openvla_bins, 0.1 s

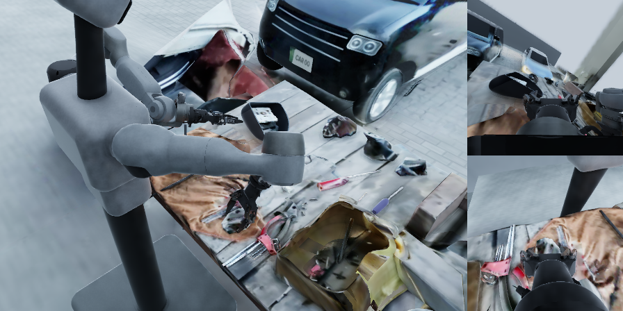R -4 228 1279, -47 79 39, -45 -59 67, 89. L 20 -133 1402, 97 8 22, 20 23 -95, 89. Camera 1029, 0 -75 -66

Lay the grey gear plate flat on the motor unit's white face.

128 128 127 128 128 128 254 128 128 128 128 128 128 255
